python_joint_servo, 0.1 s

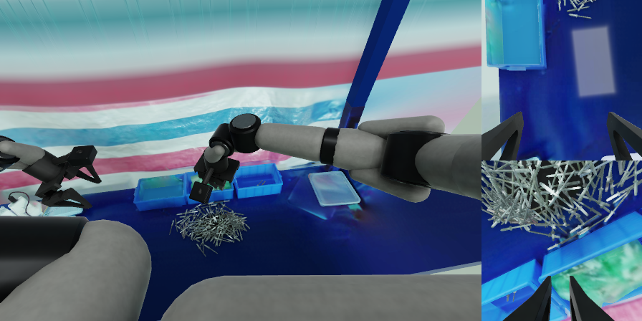R joints -49 4 -68 -77 -45 -5 -79, 479 119 95, 7 -1 -100, 36 93 2, 15. L joints 19 112 6 -98 40 -22 -64, 416 426 150, 5 -46 -88, -99 -11 0, 73. Torso joints 658. Base. Camera 63 62 618, 70 0 -71, -1 -100 0
right.servo_j([-0.853, 0.063, -1.195, -1.349, -0.784, -0.081, -1.373])
right.gripper.move(0.015)
left.servo_j([0.336, 1.954, 0.108, -1.716, 0.698, -0.376, -1.119])
left.gripper.move(0.073)
torso.move(0.658)
base.move(0.000, 0.000, 0.000)

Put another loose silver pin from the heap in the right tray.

right.servo_j([-0.845, 0.008, -1.231, -1.349, -0.811, -0.063, -1.382])
right.gripper.move(0.016)
left.gripper.move(0.074)
